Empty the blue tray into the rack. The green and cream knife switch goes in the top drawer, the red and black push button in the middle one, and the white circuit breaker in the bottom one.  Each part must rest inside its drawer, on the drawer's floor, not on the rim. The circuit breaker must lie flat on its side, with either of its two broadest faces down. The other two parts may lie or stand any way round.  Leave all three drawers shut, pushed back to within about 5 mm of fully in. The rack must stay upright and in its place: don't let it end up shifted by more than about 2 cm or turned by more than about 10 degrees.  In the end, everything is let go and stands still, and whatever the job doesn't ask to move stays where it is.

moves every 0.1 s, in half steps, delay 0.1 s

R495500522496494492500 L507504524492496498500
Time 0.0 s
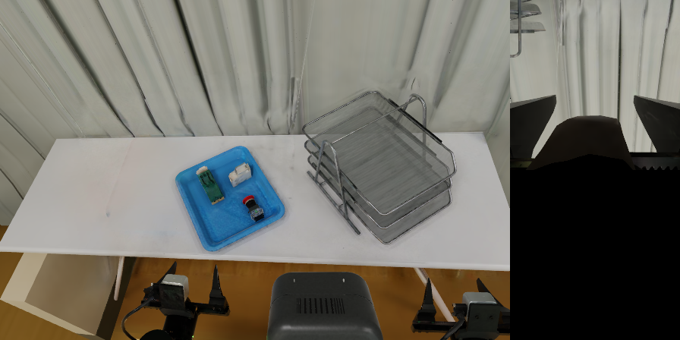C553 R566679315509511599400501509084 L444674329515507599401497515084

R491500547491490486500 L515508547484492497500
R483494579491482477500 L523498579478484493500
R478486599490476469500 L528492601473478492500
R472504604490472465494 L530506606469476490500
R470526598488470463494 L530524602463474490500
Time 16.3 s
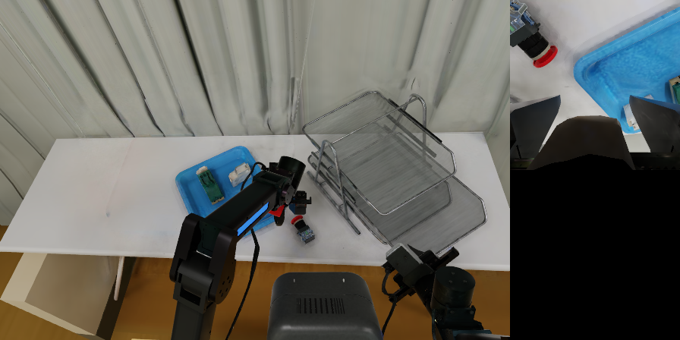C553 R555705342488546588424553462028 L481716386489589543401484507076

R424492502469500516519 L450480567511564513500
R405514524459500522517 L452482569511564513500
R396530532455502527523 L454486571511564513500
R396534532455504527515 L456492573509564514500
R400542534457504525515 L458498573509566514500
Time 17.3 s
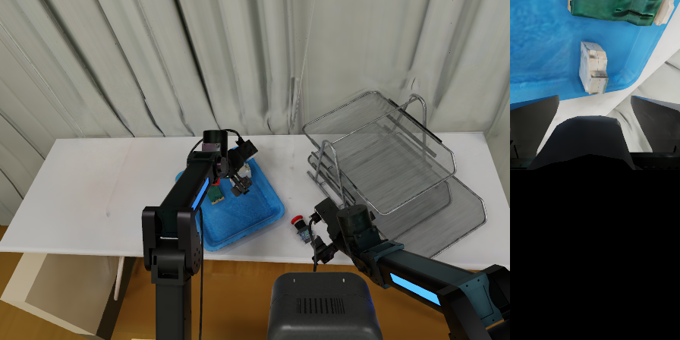C553 R515712362472573563415511449067 L453714417511584553445460573078

R451540513481500511500 L507498512502518498500
R464534504482498509500 L512500503502510496500
R480522493486498505500 L514498501502506496500
R487516487490498503500 L514498501502506494500
R491514484492498502500 L514498501502506494500
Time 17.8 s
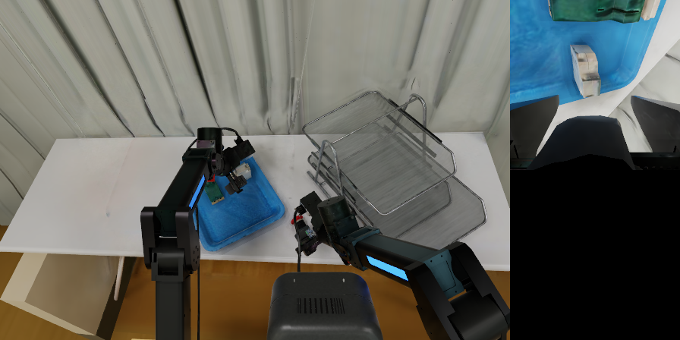C553 R507717367468576557414502450067 L452714419513584553452459578078

R493512486492496502500 L514498501500504494500
R495514486492496500500 L512496501500504494500
R495514486492496500500 L512496501502504494500
R495514486492498500500 L512498501502504494500
R495514486492498500500 L512496501502504494500
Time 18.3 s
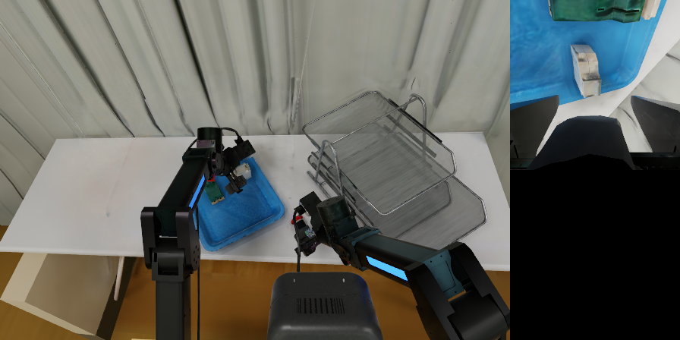C553 R506717367468576557414501449067 L452714419513584552453459578078

R495514486492498500500 L514494501502504494500
R495514486492498500500 L514494501502504494500
R495514486492498500500 L512494501502504494500
R495514486492498500500 L512494501502504494500
R495514486492498500500 L512494501502504494500
R495510488494498500500 L512494501502504494500
R496504494 L512494501502504494500
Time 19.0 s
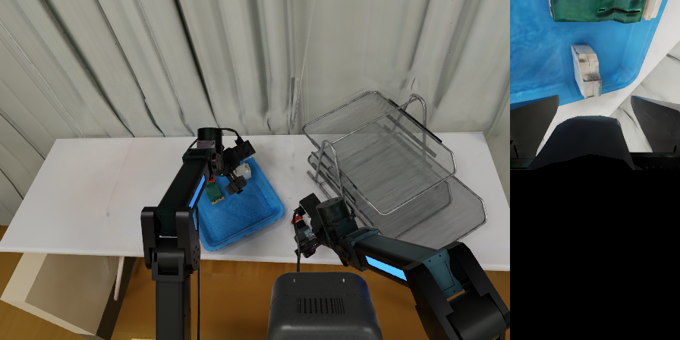C553 R506718366468577555414501449067 L452715419514584552453459578078

R498502496 L510496501
L506496502
L504496502
L504496502
L504496502
L504496502
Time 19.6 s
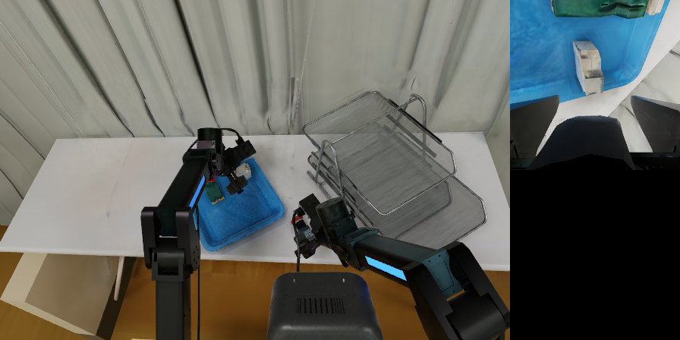C553 R506718365468577555414500449067 L453715419516584552453460578078

L504496502
L502496502
L502496502
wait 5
R493528510 L505526510
R487552521 L507552520
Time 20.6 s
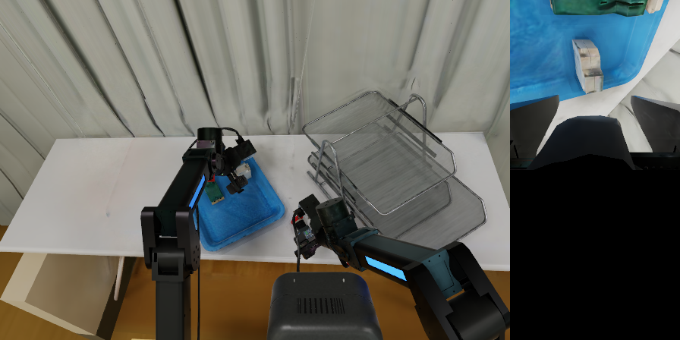C553 R506719365467577554414500449067 L453714420517583553453459578078

R489544521 L505556516
R489530523 L503554512
R488524527 L503540518
R489530521 L503540516
R491522515 L502538508
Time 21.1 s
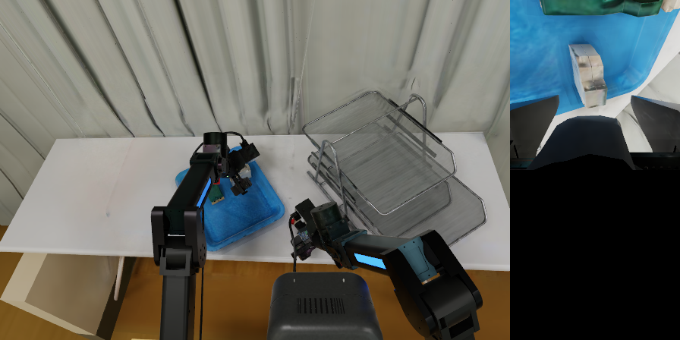C553 R503730369468578553414499449067 L455724424517583553454459578078

R491514517 L500532508
R491510519 L500524508
R493510516 L500524506
R495506512 L500522502
R495506510 L498522502
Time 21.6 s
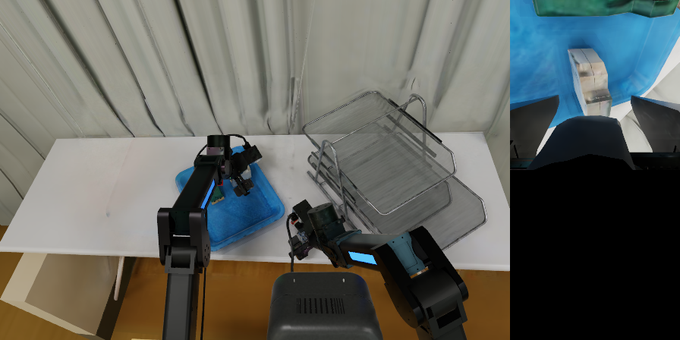C553 R502735371467578553414499449067 L456728426517583554454459579078

R495508512 L498524504
R495510514 L498526504
R497506512 L498522500
R498500508502500502494 L498516496496498502494
R498496506502500502494 L496512496496498502494
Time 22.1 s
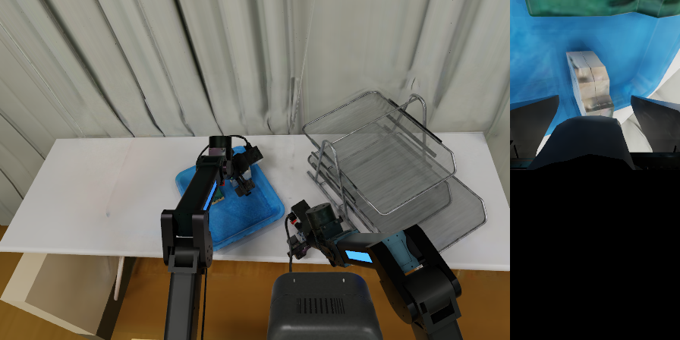C553 R501737372467578553414499448067 L456731428517583554454459579077

R500496506502500500488 L496512496498498502488
R500498506502500500488 L496514494498498502488
R502498506502500500488 L496514496498498502488
R502498506502500500488 L496506498498498502488
R500498506502500500488 L496504500498498502488
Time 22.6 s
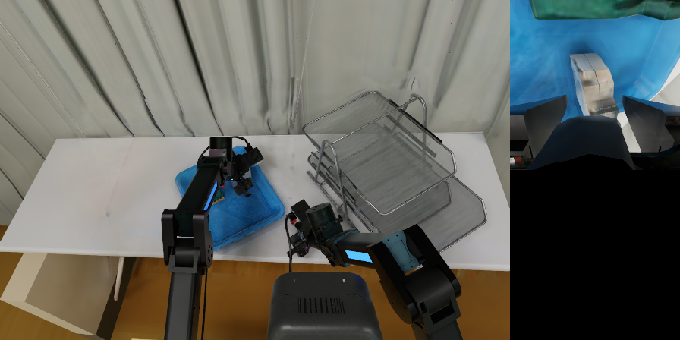C553 R501737373467578553414499448048 L456732427517583553454459579058

R502498506502500500488 L496508498498498502488
R502498504502500500488 L494514496498498502488
R500498504502500500488 L496516494496498502488
R500498504502500500488 L496514494498498502488
R502500504502500500494 L494512496498498502488
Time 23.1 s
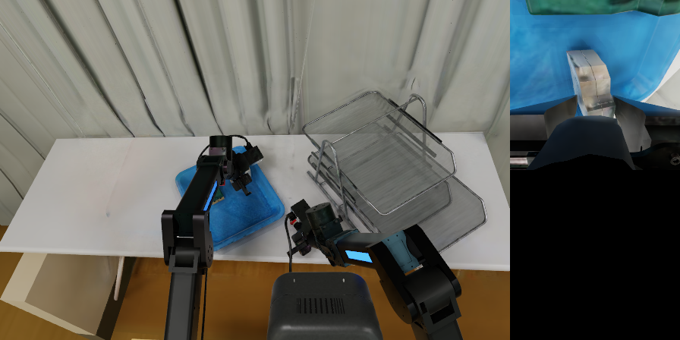C553 R500737373467578553414499448035 L457731428517583553454459579038

R502500504502500500494 L494512496498498502494
R500498504502500500494 L494512496496498502488
R502498504502500500504 L494514494496498502494
R502498504 L494514494498498502488
R502500504 L494516494498498502488
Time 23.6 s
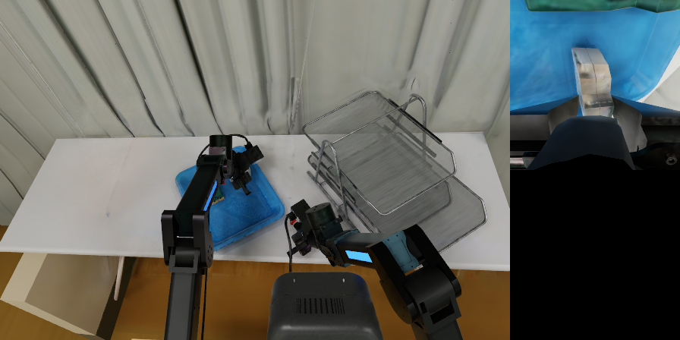C553 R500737373467578553414499448035 L457730428518582554454459579034

R502500504 L492516496496498502494
R502498504 L492516494496498502494
R502498504 L492516494496498502494
R502498504 L492516494496498502504
R502498504 L492516494
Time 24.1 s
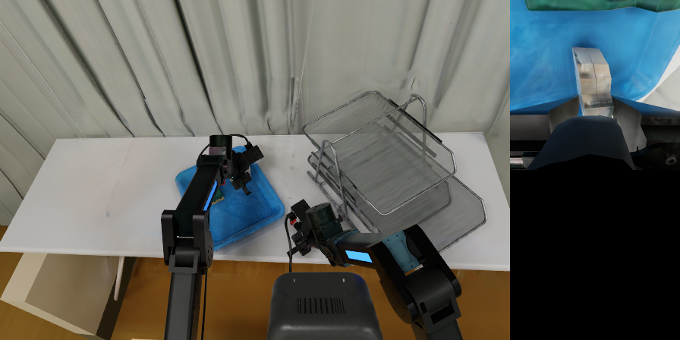C553 R501737373467578554414499448035 L457730428518582554454459579034

R502498504 L492516494
R502500504 L492518494
R500500504 L492516494
L492516494
L492516496
L492516496
L492516494
L492516494
L492516496
L492516494
R504472496 L496492496
R508446492 L500468498
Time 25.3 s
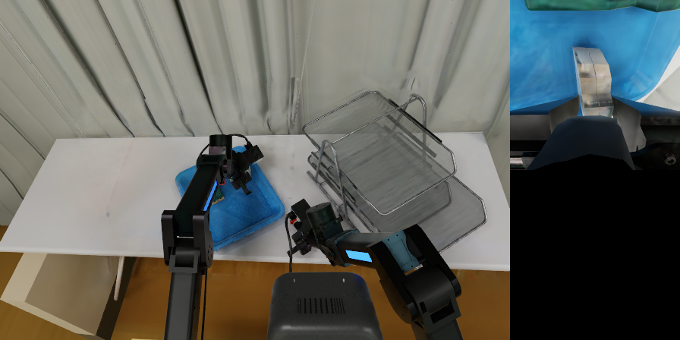C553 R501736373467577554414499448035 L457730428518583553454459579033

R523424477 L497438488
R536420462 L497414482502498502504
R540436458 L497404480
R534446462 L499404488508498500500
R522464471 L499434490
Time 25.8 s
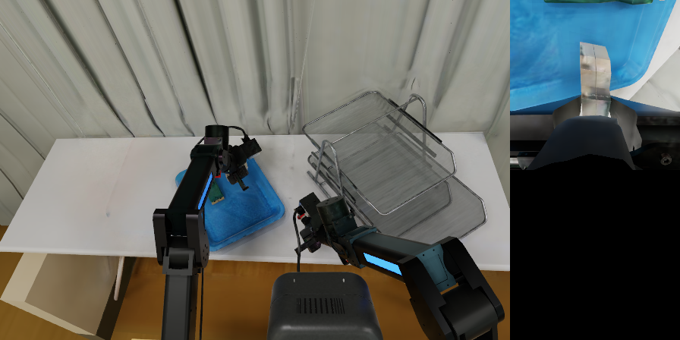C553 R507720367467577555414500449035 L456717423517584551454461580029

R517474477 L497456490
R507488486 L498474496
R504494492 L498480502
L498482506
L500482506
